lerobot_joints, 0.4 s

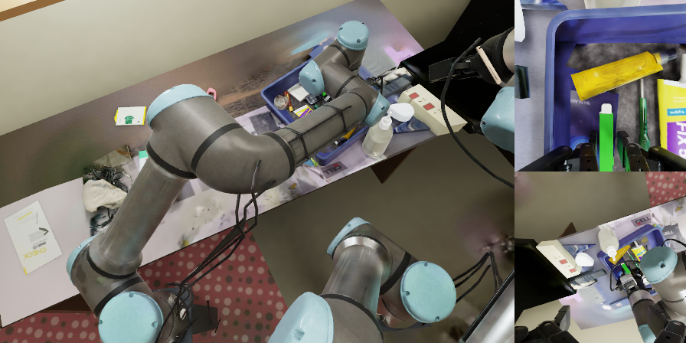R joints 44 -126 109 -95 -71 -42, 375 -373 433, 48 -2 -88, 1 100 -2, 87. L joints 37 -39 61 -117 -91 -85, 596 -269 36, 4 -8 -100, -53 84 -9, 28. Camera -12 35 957, 39 -2 -92, -10 -100 -2
{"right_j1.pos": 44.3, "right_j2.pos": -126.2, "right_j3.pos": 109.3, "right_j4.pos": -95.1, "right_j5.pos": -70.9, "right_j6.pos": -41.6, "right_grip.pos": 99, "left_j1.pos": 36.9, "left_j2.pos": -38.9, "left_j3.pos": 61.1, "left_j4.pos": -117.3, "left_j5.pos": -90.6, "left_j6.pos": -85.0, "left_grip.pos": 31}

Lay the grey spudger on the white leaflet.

{"right_j1.pos": 44.3, "right_j2.pos": -126.2, "right_j3.pos": 109.3, "right_j4.pos": -95.1, "right_j5.pos": -70.9, "right_j6.pos": -41.6, "right_grip.pos": 99, "left_j1.pos": 38.6, "left_j2.pos": -44.6, "left_j3.pos": 60.3, "left_j4.pos": -109.1, "left_j5.pos": -91.4, "left_j6.pos": -78.9, "left_grip.pos": 32}
